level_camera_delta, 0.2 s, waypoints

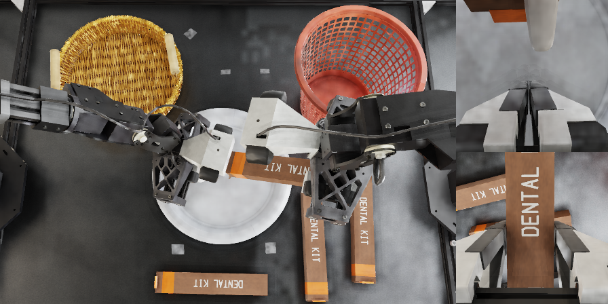R 134 591 141, -2 100 2, 24 -2 97, 35. L -33 767 180, 43 89 -13, -27 -1 -96, 0. Camera 803, 1 96 28, 100 -1 0

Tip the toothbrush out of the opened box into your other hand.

R501498501499500498465 L499500503501498500500
